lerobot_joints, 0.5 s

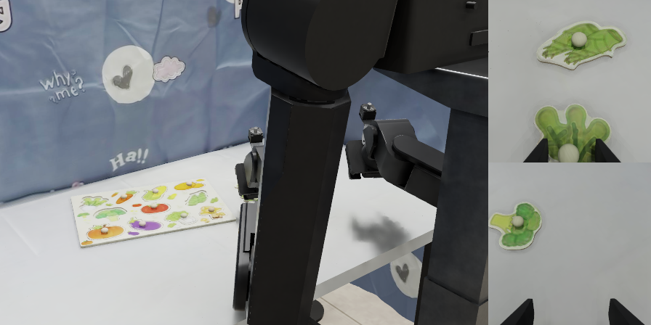R joints 19 0 25 -125 29 -48 72, 260 -199 82, 61 -36 -71, -51 -86 1, 47. L joints 10 2 -39 92 3 14 -56, 421 -52 22, 64 -31 -70, -43 -90 1, 30. Camera -411 609 510, 74 -56 -37, -60 -80 0
{"right_j1.pos": 19.0, "right_j2.pos": -0.1, "right_j3.pos": 24.7, "right_j4.pos": -125.3, "right_j5.pos": 29.3, "right_j6.pos": -47.7, "right_j7.pos": 72.1, "right_grip.pos": 47, "left_j1.pos": 10.2, "left_j2.pos": 1.9, "left_j3.pos": -38.6, "left_j4.pos": 91.7, "left_j5.pos": 2.6, "left_j6.pos": 14.1, "left_j7.pos": -55.8, "left_grip.pos": 30}

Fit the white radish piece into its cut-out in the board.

{"right_j1.pos": 19.0, "right_j2.pos": -0.1, "right_j3.pos": 24.7, "right_j4.pos": -125.3, "right_j5.pos": 29.3, "right_j6.pos": -47.7, "right_j7.pos": 72.1, "right_grip.pos": 48, "left_j1.pos": 10.4, "left_j2.pos": 1.7, "left_j3.pos": -38.6, "left_j4.pos": 91.0, "left_j5.pos": 2.6, "left_j6.pos": 14.0, "left_j7.pos": -55.9, "left_grip.pos": 29}
